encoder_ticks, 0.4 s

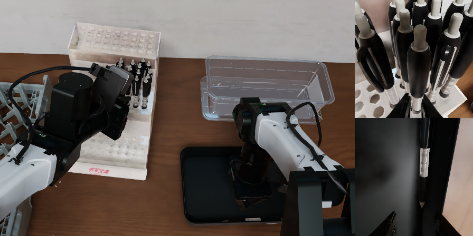R joints 4 114 82 -71 0 91, 311 -232 70, -24 0 -97, -97 -4 24, 32. L joints -23 104 68 9 13 5, 480 20 196, 72 -52 -45, -58 -82 1, 9. Camera 2 -7 879, 53 -10 -84, -4 -100 9
2097,3350,2977,1245,2043,3084,32,1790,3236,2822,2149,2193,2107,9

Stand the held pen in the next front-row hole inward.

2097,3351,2977,1244,2045,3084,13,1790,3236,2822,2149,2193,2107,21
